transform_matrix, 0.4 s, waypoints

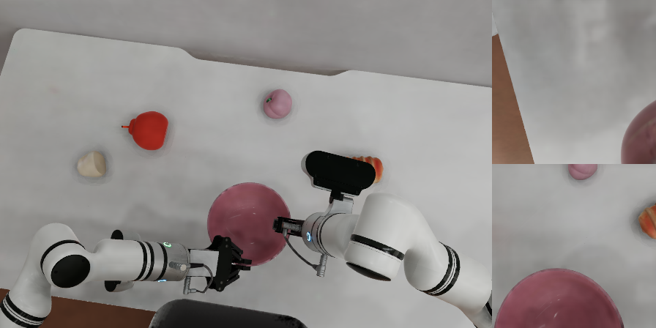R 289 -65 205, 21 22 -95, 0 -97 -23, 36. L 222 11 163, 16 -71 -69, 97 0 23, 4. Camera 105 -11 1062, 31 5 -95, 15 -99 0
right matrix: 0.979 0.005 0.206 0.289 -0.043 -0.974 0.224 -0.065 0.201 -0.228 -0.953 0.205; gripper: 0.036
left matrix: 0.157 0.974 0.162 0.222 0.706 0.005 -0.709 0.011 -0.691 0.225 -0.687 0.163; gripper: 0.004

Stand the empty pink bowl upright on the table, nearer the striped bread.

right matrix: 0.979 0.004 0.205 0.291 -0.043 -0.974 0.224 -0.055 0.201 -0.228 -0.953 0.166; gripper: 0.035
left matrix: 0.157 0.973 0.168 0.223 0.706 0.009 -0.708 0.013 -0.691 0.230 -0.685 0.164; gripper: 0.000
